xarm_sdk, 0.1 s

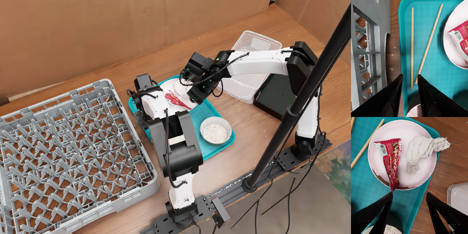R 376 -21 86, 32 7 -95, 39 -92 6, 62. L 352 201 81, 26 -2 -96, 3 -100 3, 30. Camera -155 363 941, 47 -25 -84, -47 -88 0
right.set_servo_cartesian([375.6, -21.1, 86.1, 176.3, -18.6, 24.4])
right.set_gripper_position(561)
left.set_servo_cartesian([352.0, 200.9, 80.9, 178.3, -15.2, 2.0])
left.set_gripper_position(274)

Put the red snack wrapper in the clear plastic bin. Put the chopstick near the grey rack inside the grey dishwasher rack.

right.set_servo_cartesian([392.7, 11.6, 84.7, 178.5, -15.7, 26.2])
right.set_gripper_position(558)
left.set_servo_cartesian([370.5, 195.1, 78.9, 179.0, -11.8, 2.3])
